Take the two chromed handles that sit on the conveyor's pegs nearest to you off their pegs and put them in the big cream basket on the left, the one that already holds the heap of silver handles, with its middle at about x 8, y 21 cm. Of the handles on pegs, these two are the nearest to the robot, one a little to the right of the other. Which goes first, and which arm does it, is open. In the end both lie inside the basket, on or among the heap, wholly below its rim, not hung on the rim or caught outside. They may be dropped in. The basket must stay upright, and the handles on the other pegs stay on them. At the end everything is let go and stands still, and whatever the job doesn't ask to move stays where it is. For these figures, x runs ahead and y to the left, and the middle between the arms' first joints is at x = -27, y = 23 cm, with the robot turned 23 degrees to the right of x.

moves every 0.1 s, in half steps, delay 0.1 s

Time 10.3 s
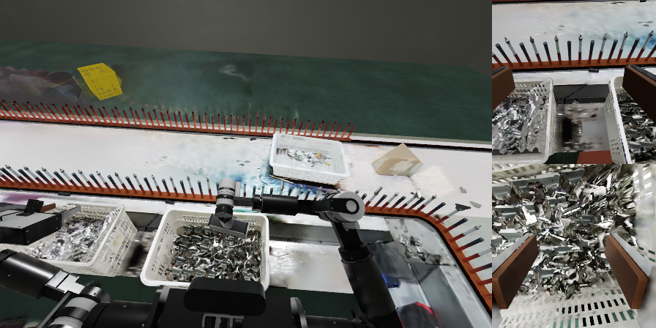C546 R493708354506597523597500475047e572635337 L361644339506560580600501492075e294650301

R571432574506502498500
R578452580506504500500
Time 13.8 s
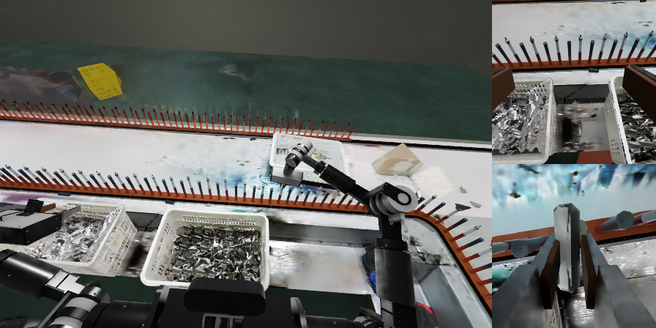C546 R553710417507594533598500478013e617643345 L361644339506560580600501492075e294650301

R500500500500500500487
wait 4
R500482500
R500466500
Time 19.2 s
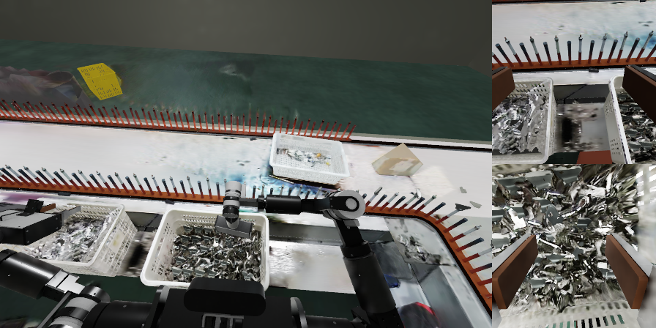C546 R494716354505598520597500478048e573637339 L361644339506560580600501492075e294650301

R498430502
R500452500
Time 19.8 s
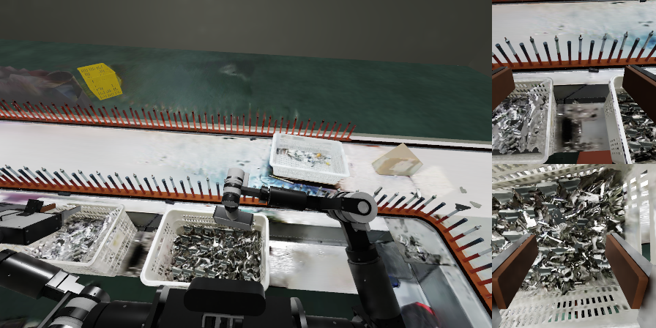C546 R494705354505598520597500478048e574632336 L361644339506560580600501492075e294650301

hold
hold
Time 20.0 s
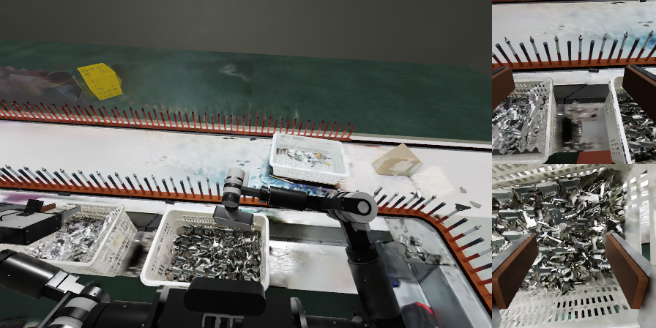C546 R494705354505598520597500478048e574632336 L361644339506560580600501492075e294650301

hold
hold
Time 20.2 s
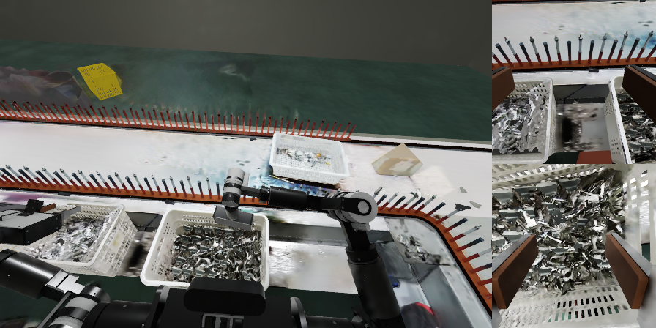C546 R494705354505598520597500478048e574632336 L361644339506560580600501492075e294650301

hold
hold
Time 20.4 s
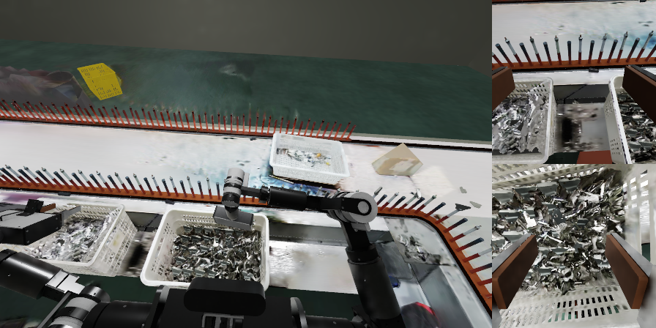C546 R494705354505598520597500478048e574632336 L361644339506560580600501492075e294650301

hold
hold
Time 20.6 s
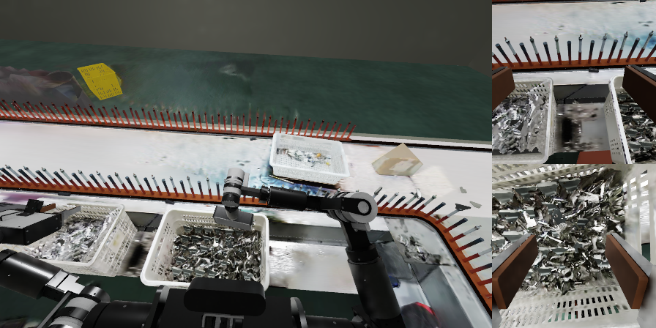C546 R494705354505598520597500478048e574632336 L361644339506560580600501492075e294650301

hold
hold
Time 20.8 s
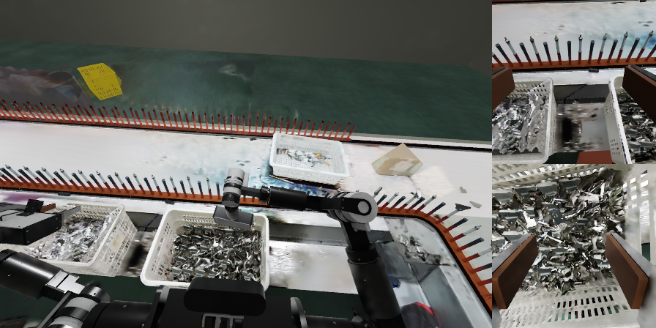C546 R494705354505598520597500478048e574632336 L361644339506560580600501492075e294650301

hold
hold
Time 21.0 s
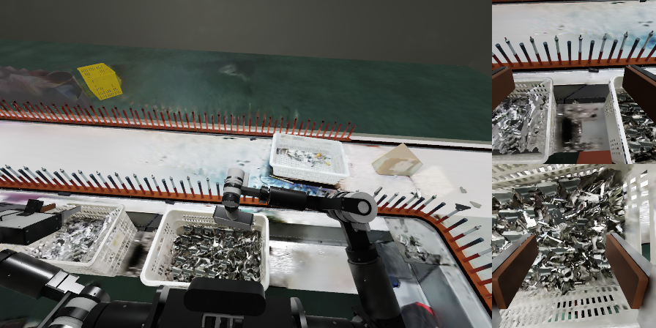C546 R494705354505598520597500478048e574632336 L361644339506560580600501492075e294650301

done
